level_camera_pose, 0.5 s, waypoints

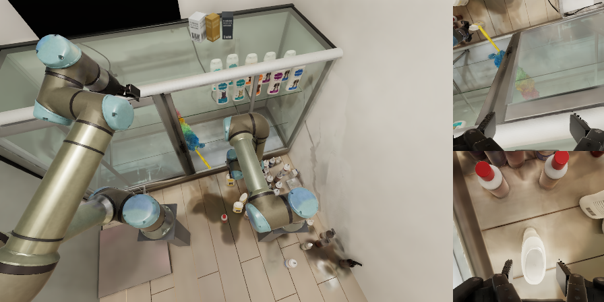R 45 1406 637, 0 100 0, 1 0 -100, 55. L -383 534 555, -1 89 45, -100 1 -3, 88. Camera 1631, 1 86 52, 100 -1 0
R511851409500600500501500400055 L404634389499589545400501497088

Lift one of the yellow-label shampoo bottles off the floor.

R511864409500600500502500400056
